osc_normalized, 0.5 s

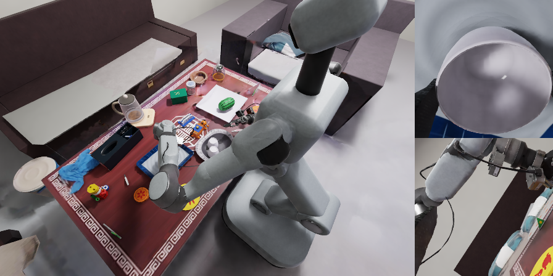R 295 -67 178, 32 89 31, 55 9 -83, 88. L 487 313 57, 22 14 -97, -53 85 0, 71. Camera -49 535 1035, 36 -43 -83, -76 -65 0

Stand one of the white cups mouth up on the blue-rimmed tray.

[0.000, 0.000, 0.000, 0.000, 0.000, 0.000, -0.78, 0.005, 0.001, -0.025, 0.000, 0.000, 0.000, -0.14]
